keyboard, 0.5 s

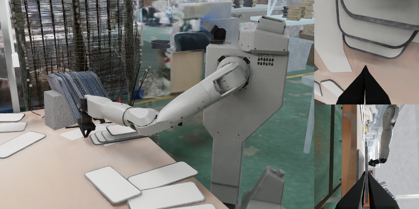R 18 851 2005, -59 -1 -81, 1 -100 1, 6. L -397 855 1830, -13 98 17, 54 21 -81, 0. Base. Head 25 57. Camera 895, 0 34 94, 100 0 0

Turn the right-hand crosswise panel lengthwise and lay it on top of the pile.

R> a3 f15 w7 i1 e1 z16
